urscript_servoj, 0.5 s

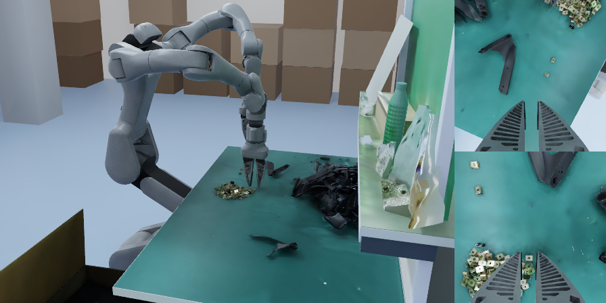R joints 32 -14 -118 -93 67 -60 30, 457 -16 26, 0 0 -100, 100 1 0, 28. L joints -64 54 141 -127 -101 65 -1, 364 233 116, 1 0 -100, -87 -50 0, 24. Camera 964 -1733 812, -32 88 -34, 94 34 0
servoj([0.5521, -0.2373, -2.0629, -1.6291, 1.1723, -1.0462, 0.5221]) # right
rq_move(196) # right
servoj([-1.1225, 0.9425, 2.4645, -2.2243, -1.7669, 1.1425, -0.0199]) # left
rq_move(204) # left

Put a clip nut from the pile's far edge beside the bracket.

servoj([0.5509, -0.2182, -2.0976, -1.6104, 1.1928, -1.0134, 0.5031]) # right
rq_move(193) # right
rq_move(201) # left
